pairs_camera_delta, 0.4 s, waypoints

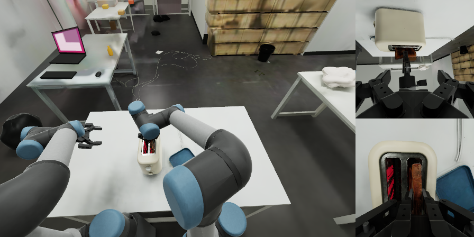R -157 135 913, 13 65 75, 99 -16 -4, 14. L -417 93 812, 86 7 51, -28 -77 58, 85. Camera 973, -1 -66 -75

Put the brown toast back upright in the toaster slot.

R: position x=-1 y=-8 z=-12 grip=+17 | L: position x=+0 y=+0 z=+0 grip=+1
